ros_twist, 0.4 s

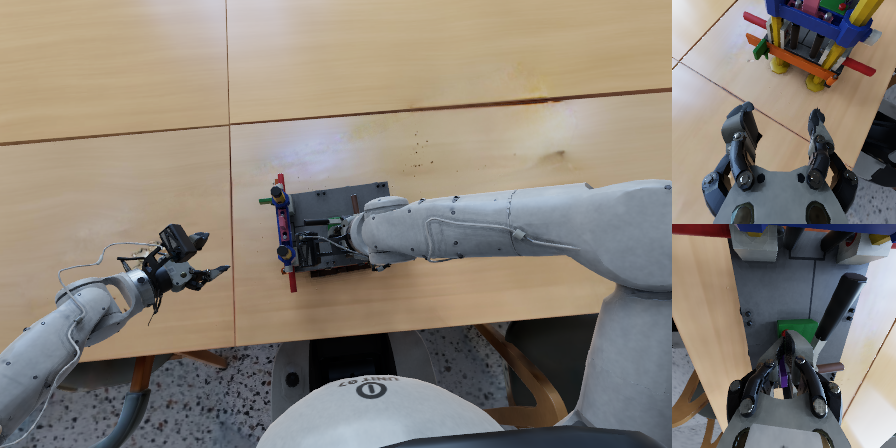R 368 14 128, 14 33 -93, 99 5 16, 0. L 355 289 142, 42 -70 -58, -85 -53 2, 69. Camera 238 32 909, 20 -2 -98, -9 -100 0

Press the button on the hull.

right_twist: {linear: {x: -0.015, y: -0.023, z: 0.141}, angular: {x: 0.02, y: -0.02, z: 0.00}}
right_gripper: {position: 0.000}
left_twist: {linear: {x: 0.000, y: 0.000, z: 0.000}, angular: {x: 0.00, y: 0.00, z: 0.00}}
left_gripper: {position: 0.070}
